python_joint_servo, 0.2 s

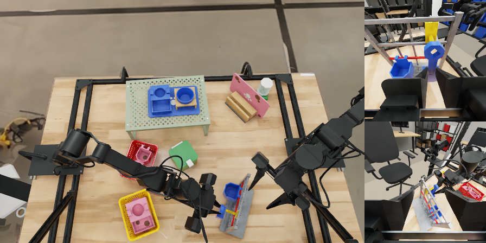R joints 37 55 52 -28 -2 -9, -195 -204 268, -53 67 -51, 73 67 12, 64. L joints -21 123 84 9 0 0, -212 -100 127, -31 -81 -50, -93 36 0, 14. Camera -308 7 1020, 43 0 -90, -2 -100 -2
right.servo_j([0.640, 0.956, 0.905, -0.488, -0.035, -0.154])
right.gripper.move(0.064)
left.servo_j([-0.369, 2.141, 1.469, 0.149, 0.000, 0.008])
left.gripper.move(0.014)

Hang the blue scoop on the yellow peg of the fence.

right.gripper.move(0.065)
left.servo_j([-0.368, 2.157, 1.502, 0.131, 0.000, 0.006])
left.gripper.move(0.000)
